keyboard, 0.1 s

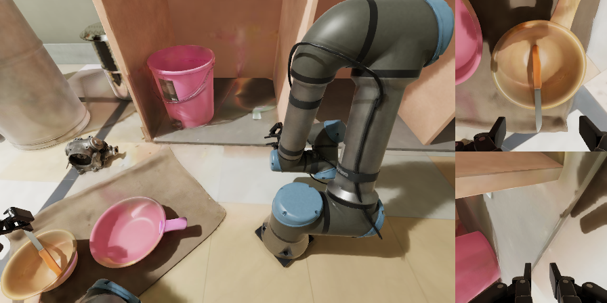R 160 635 674, -56 63 54, 21 74 -64, 25. L -557 507 198, -21 95 21, -71 -1 -71, 87. Camera 692, -2 72 69, 100 3 0

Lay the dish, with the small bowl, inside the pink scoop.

R> d39 r2 i3 e5 l1
